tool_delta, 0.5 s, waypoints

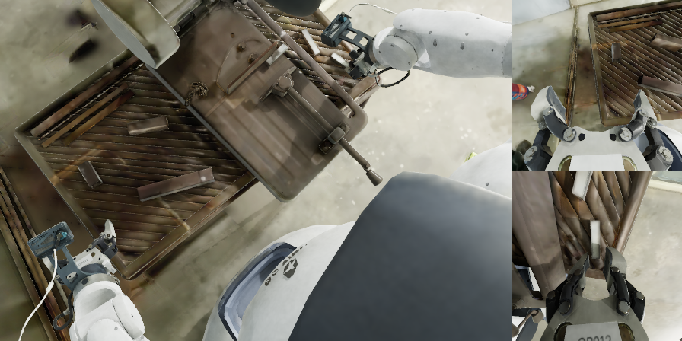R 230 1095 502, -26 94 21, 63 0 78, 25. L -351 987 88, -45 59 67, 84 3 54, 126. Camera 1112, 0 98 22, 100 0 0

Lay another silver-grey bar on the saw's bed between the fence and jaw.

R500500500500500499475
